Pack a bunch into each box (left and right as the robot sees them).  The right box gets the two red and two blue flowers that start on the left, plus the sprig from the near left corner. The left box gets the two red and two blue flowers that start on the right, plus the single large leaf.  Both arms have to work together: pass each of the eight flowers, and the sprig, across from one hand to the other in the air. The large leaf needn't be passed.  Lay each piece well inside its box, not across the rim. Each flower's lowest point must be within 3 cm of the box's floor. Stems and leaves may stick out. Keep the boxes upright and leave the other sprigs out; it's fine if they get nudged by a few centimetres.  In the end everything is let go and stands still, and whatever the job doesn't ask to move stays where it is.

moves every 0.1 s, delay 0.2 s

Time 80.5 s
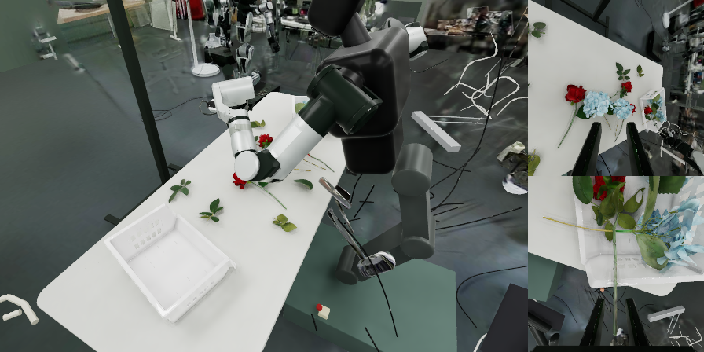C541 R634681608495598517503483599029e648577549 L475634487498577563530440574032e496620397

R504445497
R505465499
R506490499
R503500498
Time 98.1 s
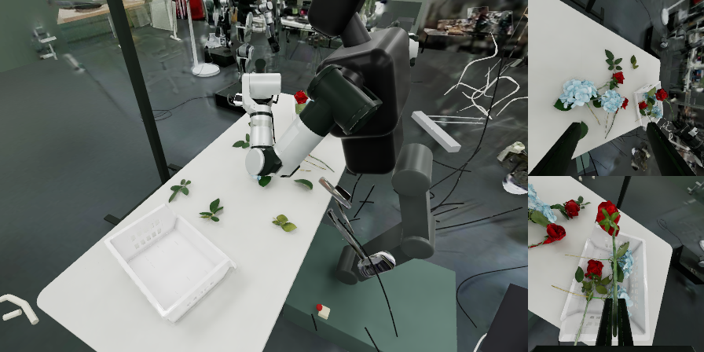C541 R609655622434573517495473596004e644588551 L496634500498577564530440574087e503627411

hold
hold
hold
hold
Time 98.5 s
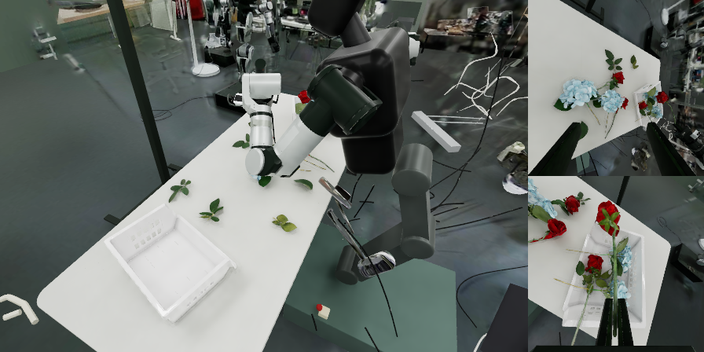C541 R613654622435574517494473596004e644587551 L496634500498577564530440574087e503627411

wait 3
R500508500500501499496e498503501
R500527500499502498496e492512503
R496547499499502496496e482523507
R492560498500501494496e476529508
R488560496500499493496e472529509
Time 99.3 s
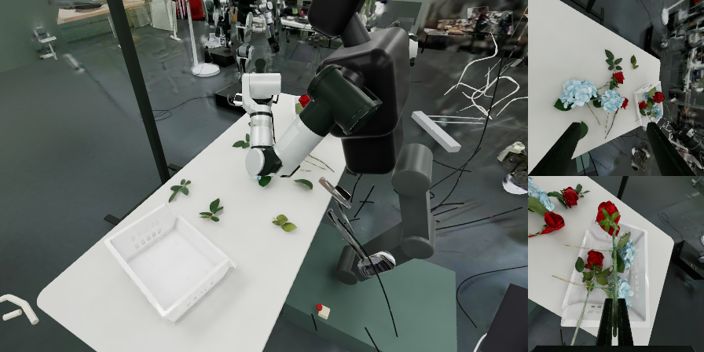C541 R614662622438576518495473596004e642590552 L496634500498577564530440574087e503627411

R486549497500498494496e473524508
R487529499501498496496e481515505
R491511500e494505501
R497503499
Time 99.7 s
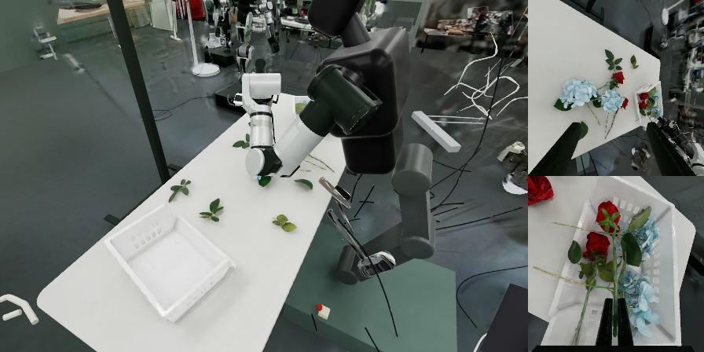C541 R612683621446582518490473596004e632600555 L496634500498577564530440574087e503627411

R499501499
hold
hold
hold
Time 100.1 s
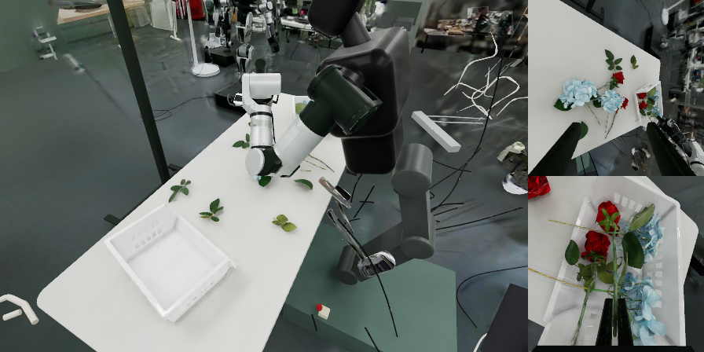C541 R610684621447583518490473596004e631601555 L496634500498577564530440574087e503627411

hold
R500499499500500501528
R501498499500500501528
R508488497500500500521
R515478495500500499505
R516459497
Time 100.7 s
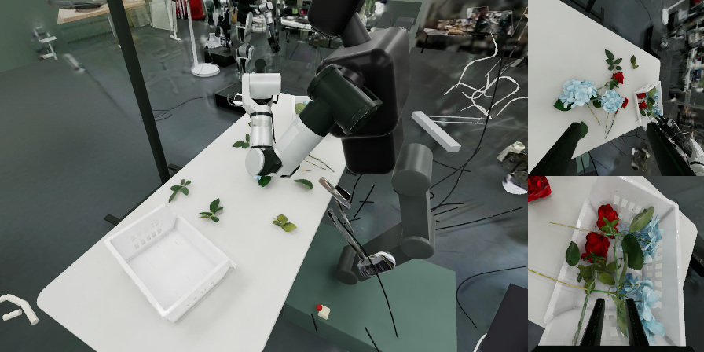C541 R610684621446582518490472596027e632601555 L496634500498577564530440574087e503627411

R509446499
R506465500
R507490499
R504500499
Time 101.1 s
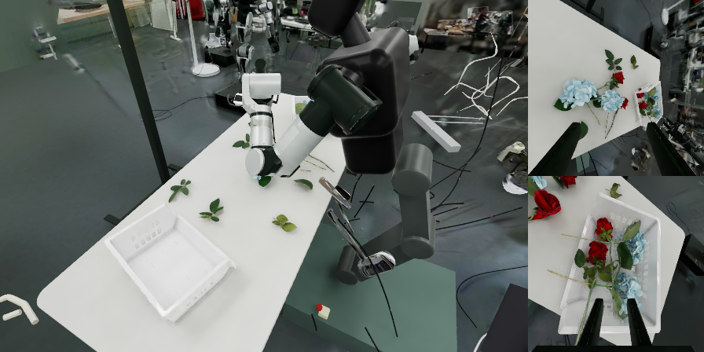C541 R613668620445582518491472596031e643586552 L496634500498577564530440574087e503627411

hold
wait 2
L502504501499500500500e501501501
L508517501496501500500e504503502
L517535502491502500500e509506504
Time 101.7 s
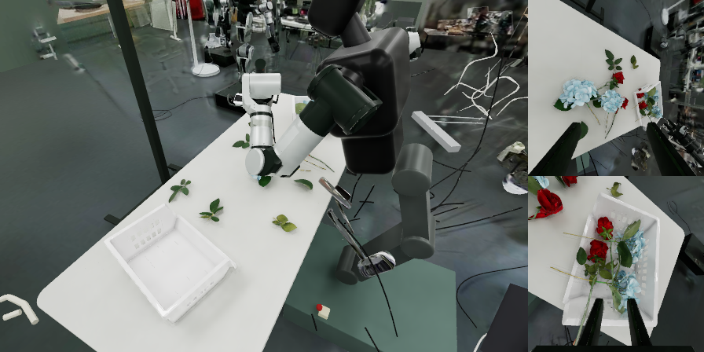C541 R614667620446582518490473596031e644584552 L496634500498577564530440574087e504627411

L527551501487503501500e514509506
L536561498485506502500e518511506
L544568494483508503500e522512506
L550571489482510505500e524512506
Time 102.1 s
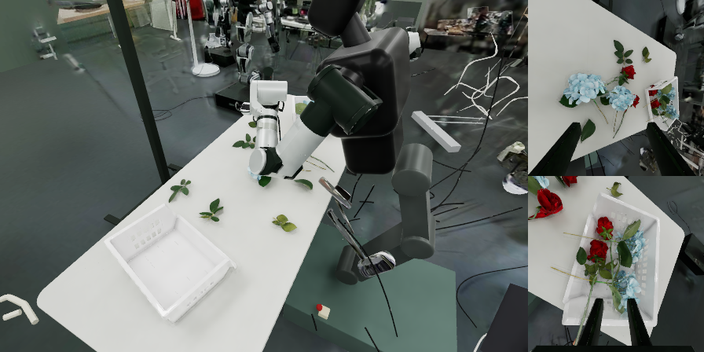C541 R614666620446582518490473596031e644584552 L504649500498585553534451580087e507629413

L554568484483512508500e525512506
L555563480484514509500e526511505
L554556478486515510500e526510505
L549547478489515511500e524508503
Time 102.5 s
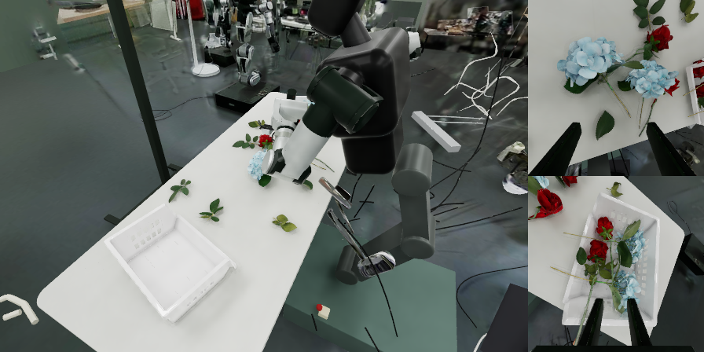C541 R614666620446582518490473596031e644584552 L523676496495595532549474583087e517634415

L544537479492515510500e522507503
L536528482494513508500e519505502
L527520487495510507500e514503502
L516512493497506505500e509502503
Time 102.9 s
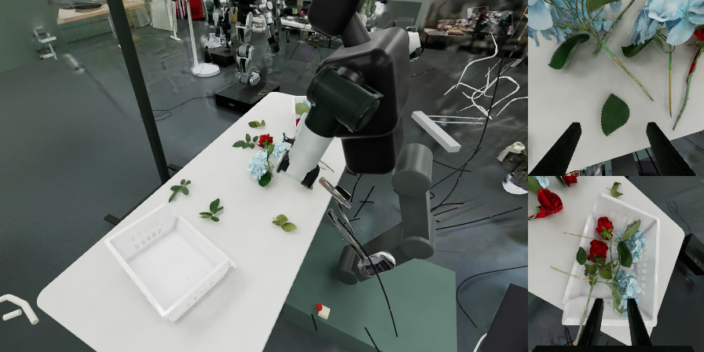C541 R614666620446582518490473596031e644584552 L541694488486597521567494574087e526637416

L507505497499503502500e504501501
L501502498
hold
hold
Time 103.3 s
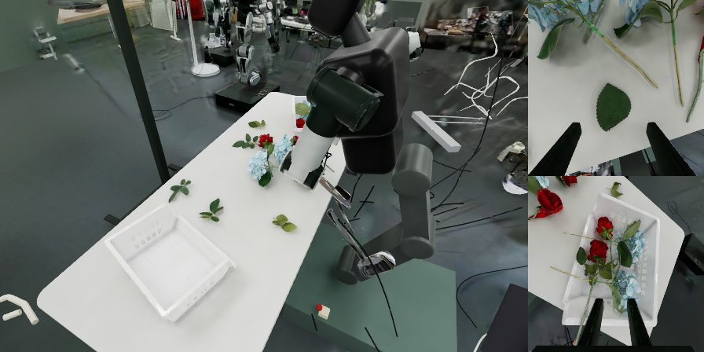C541 R614666620446582518490473596031e644584552 L547698485482597519573500568087e529638417

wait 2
L500506502e501500501
L499520505500502500500e502500503
L497536506499503500500e503500506
L494543504499503500500e503499507
L492540502499503501500e502499507
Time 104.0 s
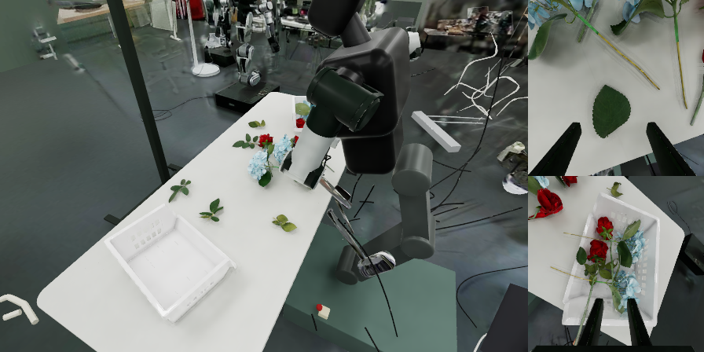C541 R614666620446582518490473596031e644584552 L547703487483597520574499567087e530638417

L493527501e502499506
L497511501e501500503
L499502501
hold
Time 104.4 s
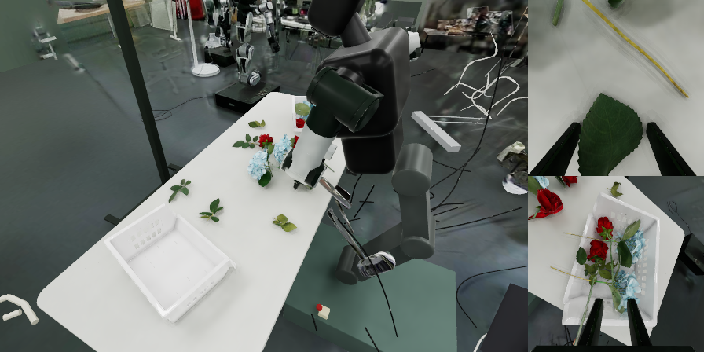C541 R614666620446582518490473596031e644584552 L545717487483597519576500564087e531638419

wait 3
L499501501
hold
L500501501
L500502501e494498504
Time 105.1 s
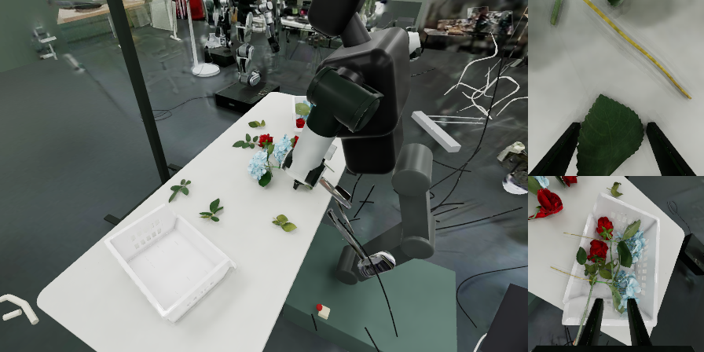C541 R614666620446582518490473596031e644584552 L545717487483597519576500564087e531638420

L500502500e492497504
L499502499
L498503498
L499503499
